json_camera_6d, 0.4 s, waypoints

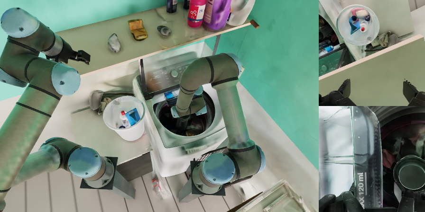R 192 -51 1404, -15 18 97, 36 92 -11, 64. L -350 -190 756, 3 7 100, -100 -5 3, 88. Camera 603, -1 -53 -85
{"right": {"position": [0.192, -0.051, 1.404], "rotation": [0.920, -0.337, 0.202, 0.363, 0.925, -0.113], "gripper": 0.064}, "left": {"position": [-0.350, -0.190, 0.756], "rotation": [-0.049, 0.997, -0.067, -0.998, -0.047, 0.032], "gripper": 0.088}}

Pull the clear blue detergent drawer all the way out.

{"right": {"position": [0.195, -0.045, 1.401], "rotation": [0.920, -0.336, 0.203, 0.363, 0.925, -0.112], "gripper": 0.064}, "left": {"position": [-0.350, -0.190, 0.756], "rotation": [-0.049, 0.997, -0.067, -0.998, -0.047, 0.032], "gripper": 0.088}}
